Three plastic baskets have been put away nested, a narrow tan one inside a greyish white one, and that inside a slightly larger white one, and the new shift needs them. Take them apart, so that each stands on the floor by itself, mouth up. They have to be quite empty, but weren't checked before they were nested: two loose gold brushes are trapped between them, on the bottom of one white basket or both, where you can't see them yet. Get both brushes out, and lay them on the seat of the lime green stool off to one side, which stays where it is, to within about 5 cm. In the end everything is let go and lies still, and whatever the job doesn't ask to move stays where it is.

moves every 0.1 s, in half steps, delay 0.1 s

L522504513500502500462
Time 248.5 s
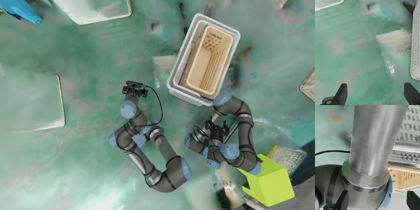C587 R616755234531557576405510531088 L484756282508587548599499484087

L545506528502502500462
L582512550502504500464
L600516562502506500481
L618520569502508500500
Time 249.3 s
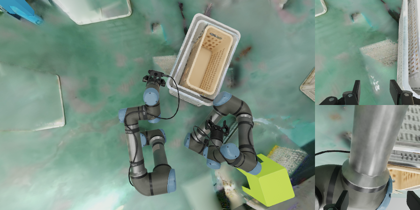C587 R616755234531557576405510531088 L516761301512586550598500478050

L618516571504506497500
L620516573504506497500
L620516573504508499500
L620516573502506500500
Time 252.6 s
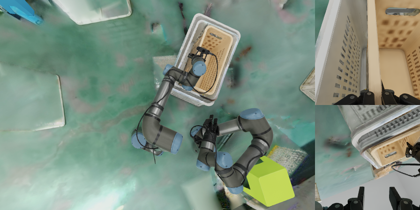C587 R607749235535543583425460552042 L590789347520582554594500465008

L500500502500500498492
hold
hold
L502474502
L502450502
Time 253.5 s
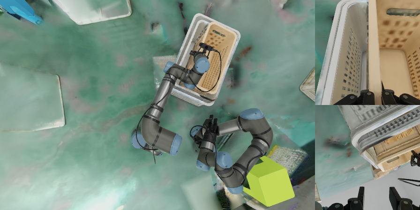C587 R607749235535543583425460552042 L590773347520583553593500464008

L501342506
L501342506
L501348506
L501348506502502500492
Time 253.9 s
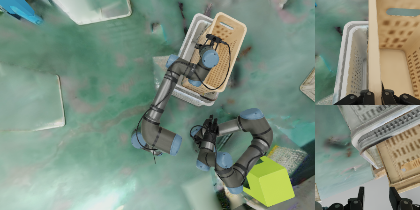C587 R607749235535543583425460552042 L590746348520582553593500464008

L493350509
L487350510
R500500512504520514500 L444380520
R500500524510540527500 L411404528502502498492
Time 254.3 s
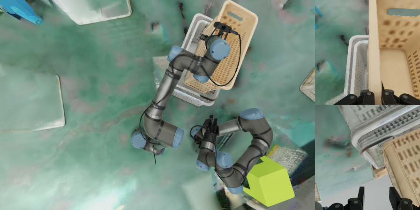C587 R607749235536544582427458554042 L587716349521582553593500463007

R502498538514554536500 L372454535
R501496544515554534500 L366476534
R504494552513554534500 L353500534
R507494558515556532500 L355494534
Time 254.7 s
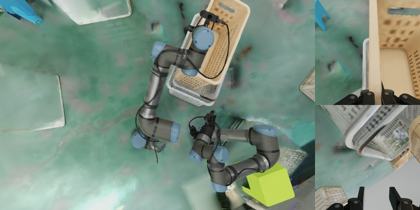C587 R607748243553547571461440569042 L563712356522582552593500462007

R511492561513556534500 L355496534
R511494563513556532500 L358498536
R514494565513554534500 L358498536
R514496565513554534500 L358498536
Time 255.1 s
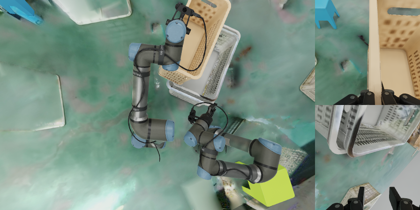C587 R608747253563553556495430571042 L540712362522582553593500462007

R514498567514554536500 L357500534
R512500567512554537500 L357502534502502500493
R508502570512554537500 L361518533
R506502570512552539500 L364536535
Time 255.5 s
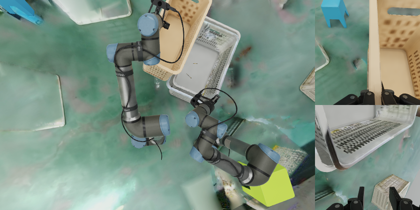C587 R611746267566566536540429558042 L510714369522582553592500461007

R504504570512552539500 L387572529
R503506570512550541500 L407594524
R499506573512550541500 L445624512
R497506573512550543500 L467628507
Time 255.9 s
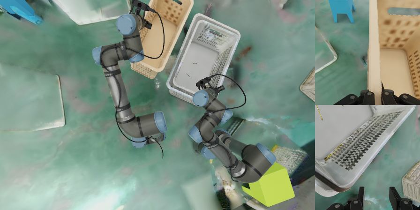C587 R611747278558578523569438537042 L493729373522582553592500462007

R495506576511550543500 L490636501
R494506578511548545500 L494636501
R494504578511548543500 L500638500
R495502578511548545500 L500638500
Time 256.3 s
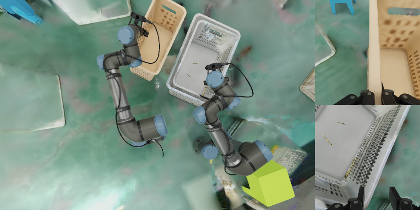C587 R610748294537592513592462504042 L491759373522582553592500461007

R497500575509548543500 L500630500
R501500575507548545500 L500624502
R504500568504548542500 L500602502
R510500563504546540500 L498580502
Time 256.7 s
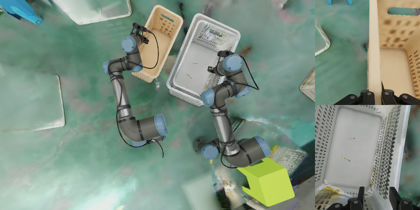C587 R610748307517598510596486477042 L491780373522582553592500461007

R508500537502528524500 L498538502
R504500516500512510500 L498514502
L499496504
L498496502
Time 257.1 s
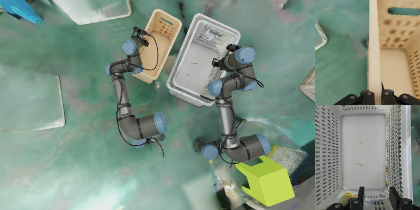C587 R611748313504599509592500461042 L491788373522582553592500461007

L500496502
L500494502
L500496502
L500496502
L500496502
L500496502
L500496502
L500496502
L500496502
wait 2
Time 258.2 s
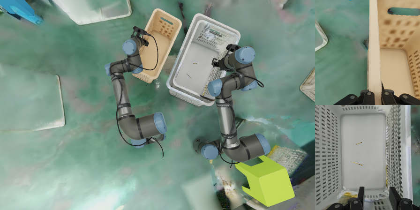C587 R611748313504599509592500461042 L491787373522582553592500462007

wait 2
L500514500498500502493
L500528500499498504493
L500536500
L502534498498496502493
L502528498
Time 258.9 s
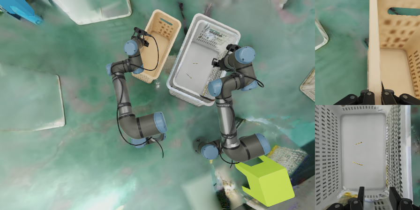C587 R611748313504599509592500461042 L491791374520582553593502462007

L502526498
L500516500500500500538
L500508500500500500538
L500502500500500500537
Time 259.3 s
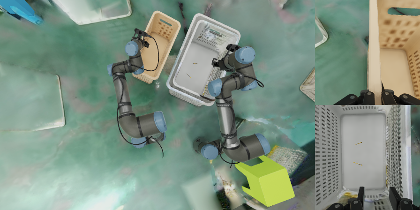C587 R611748313504599509592500461042 L491794374520582553593502463013

L499506496498500500525
L499506496498500500512
L499506496
L498504498
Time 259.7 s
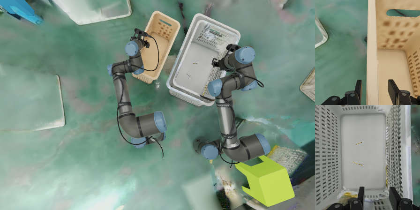C587 R611748313504599509592500461042 L491794374520582553593502463044

L498504498
L498504498
L500504498
L500504498
L500504498
L500504498
L500504498
L500504498
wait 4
R520514511508500497500 L500468500
R541528520515498494500 L500436500
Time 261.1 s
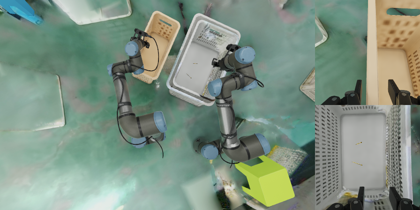C587 R611749313505599510592500461042 L491794373520583553593501463044

R576548537525498490500 L519392495
R594556545531498489500 L540376486
R607566551534500487500 L583398471
R608566548536500484500 L611432459
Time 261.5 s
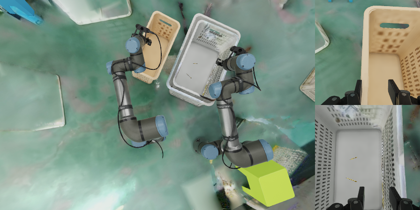C587 R625758320510596525593500462042 L496777371519583553593501463044

R602562545532500485500 L636468451
R595558542530500487500 L638480449500502500500
R572542534523500490500 L638488449
R554530524517500493500 L638486449498502498500
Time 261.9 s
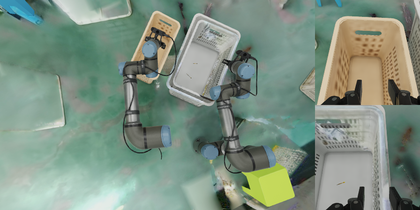C587 R642770328518588544593500462042 L520770363520583552593502463044

R526510512510500497500 L638486449
R513506504 L638488449
L640490449
L640496449
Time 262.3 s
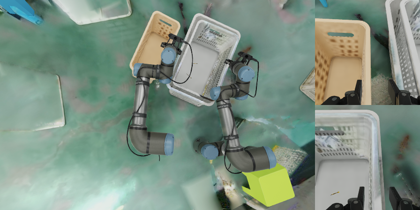C587 R647773331520585549593500462042 L545769353521583551593500462044

R500496500 L619510456
R500496500 L598524465
L554522482
L523510492
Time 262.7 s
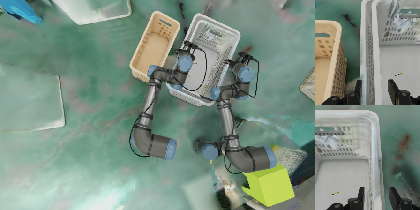C587 R647773331520585549593500462042 L567771345521583551592501462044

hold
hold
R500524502 L501526504
R502548502 L501550504
R502564502 L503564504
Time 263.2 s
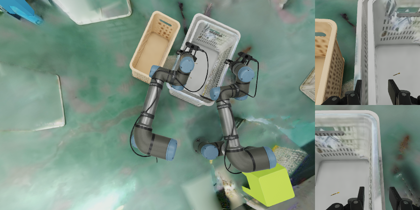C587 R647776331520585549593500462042 L568775345521583552593501462044

R502560500 L502558502
R502552500 L500552502
R502548500 L500546502
R502530500498500500460 L500528502498500498460
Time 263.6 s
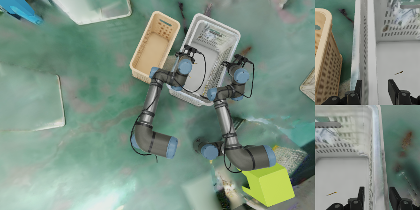C587 R647785331520585549593500462042 L568785345521583552593501462044

R502516500498500500460 L500514502498500498460
R502504500498500500460 L500502500498500500460
R500504502500500500476 L500500502500500500473
R500504502500498500492 L502500502500500500489
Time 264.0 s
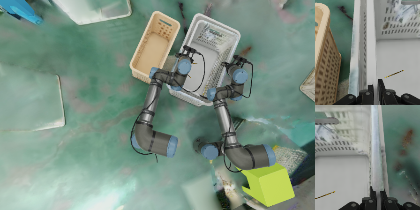C587 R648787331520585549593500462009 L568787345521584551593500462011

R500504502500498500491 L502500502500500500489
R500504500498500500491 L502500502500500500489
hold
hold
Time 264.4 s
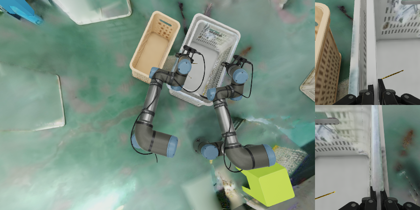C587 R648787331520585549593500462009 L568787345521584551593500462010

hold
hold
R498478502 L500476502
R497454505 L499452504
R495412507 L497410507
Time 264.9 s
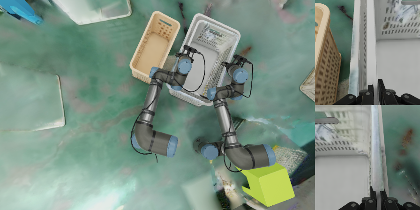C587 R648786331520585548593499462009 L568785346521584550593500462010

R493386507 L495384507
R493362509 L495362509
R493358509 L493358509
R493354509 L494354511
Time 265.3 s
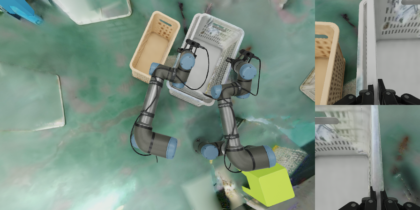C587 R647765332520586548592499462009 L567765347521584550593500462011

R491356509502500498491 L493356509502500498490
R492356511 L494358511
R492358511 L495360509
R504364501 L506364501
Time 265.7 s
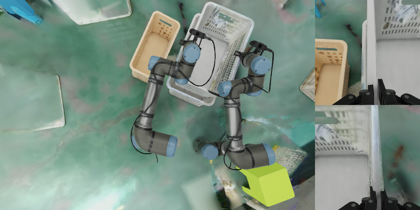C587 R646735334521585548592498462009 L566736349521584551593499462011

R517370491 L519370491
R553410462 L555410463
R580444441 L582444441
R603480420 L605482419
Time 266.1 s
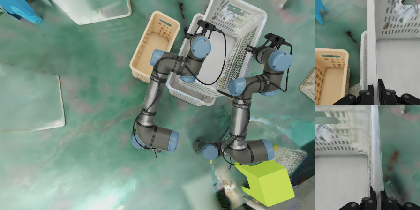C587 R654718329521585548592498462009 L574718344521584551593499462011

R607486415 L609488417
R610496413 L612498412
R610496413 L612496412
R610496413 L614496412502502498490
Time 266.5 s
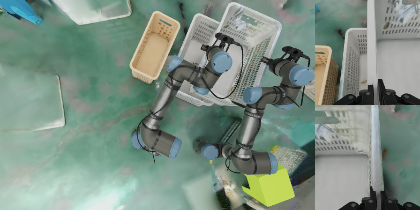C587 R671717315521585548592498462009 L591717330521584551593499462011

R612496412 L614496412
R610496413 L613496414
R610496413 L613498414
R610496413 L613498414
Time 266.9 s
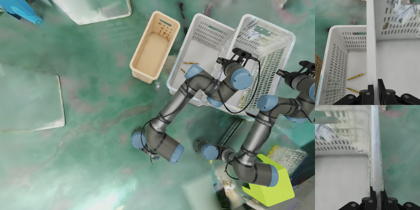C587 R692717299521585548592499462009 L612717314522583551592499462010

R610496413 L614498414
R610496413 L614498414
R610498411 L614500414
R607510415 L609514417
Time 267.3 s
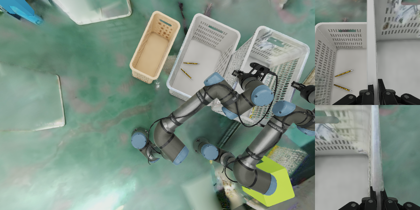C587 R713717283521585548592499462009 L633716298522583551592499462010

R605524417 L607528419
R582550437 L584552437
R560566455 L562568452
R531586475 L533588475
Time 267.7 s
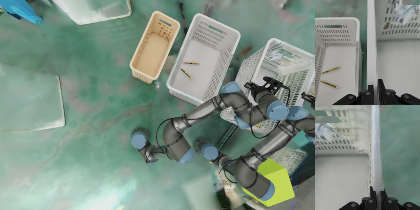C587 R732725269521585548592499462009 L652725285522583551592499462011

R520590483 L519592481
R505604493 L507606491
R502612498 L501612496
R498624498 L500624498
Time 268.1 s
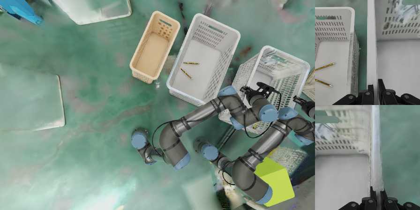C587 R734745267521585548592499462009 L654745282522583551592499462011

R498630498 L500630498
R498634498 L500636498
R500636500 L500636498
R500624500 L500624498
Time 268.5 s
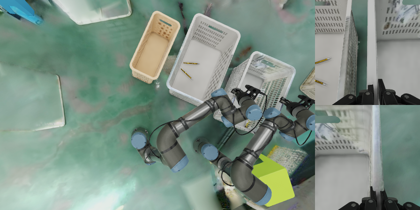C587 R734770266521585548592499462009 L654770282522583551592499462011

R500616500 L500614498
R500584500 L500584500
R500564500 L500564500
R500538500 L500538500
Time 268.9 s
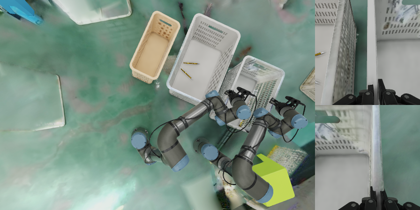C587 R734787266521585548592499462009 L654787282522583551592499462011

R500530500 L500530500
R500512500502502500533 L500512502500502500531
R502504502500502500533 L500504502500502500531
R500498500500500500533 L500500500500500500531
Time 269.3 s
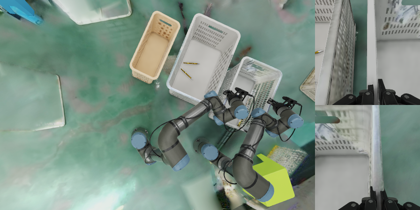C587 R734791266521585548592499461015 L654791282523583551592499461016

R500498500500500500521 L498500502500498500520
R500500500500500500508 L498500502500500500506
hold
hold
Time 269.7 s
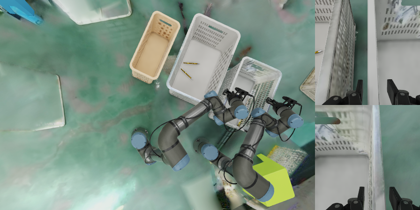C587 R734791267521585548592499461042 L654791282523583551592499461042

hold
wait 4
R500468500 L500466500
R500436500 L500434500
R477398508 L498386500
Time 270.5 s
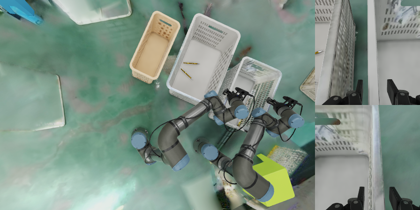C587 R734788267521585548592499461042 L654788282523583551592499461041

R456386515498500500500 L496364503
R414408531492500503500 L457380525
R389440539491500505500 L420414546
R365470547489500506500 L382460564
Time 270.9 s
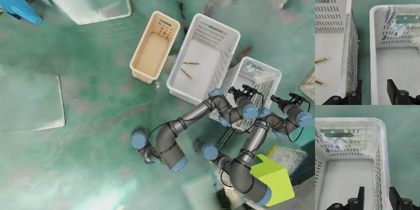C587 R721770271520587545592499461042 L647765286523583551592499461041

R365474547488500504500 L375482567
R366478549488500504500 L367498573
R366478549489500506500 L369496572
R366478549489500506500 L369498572
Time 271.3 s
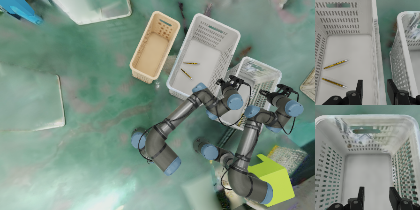C587 R699766279517591539592499462042 L627763297523583551592499461041

R364478549489500506500 L369498572
R366478549489500506500 L370498574
R365480547489500506500 L369498572
R366482549488500504500 L369498572
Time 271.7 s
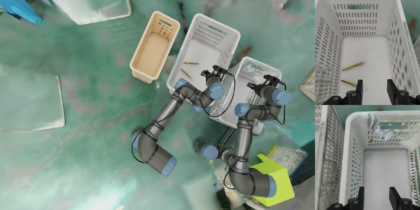C587 R674762288514594532592500462042 L603763311523583551592499461041

R364482549488500504500 L369498572
R364482549489500506500 L370498574
R366482549487500506500 L369498572
R366482549487500506500 L369498572
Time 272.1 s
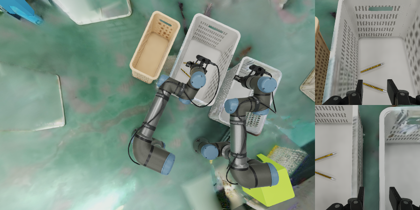C587 R646758298510596524592500462042 L575762326523583551592499461041

R364482549489500506500 L369498572
R363482547489500506500 L369500572
R364482549489500506500 L369500572
R368482548487500506500 L369498572
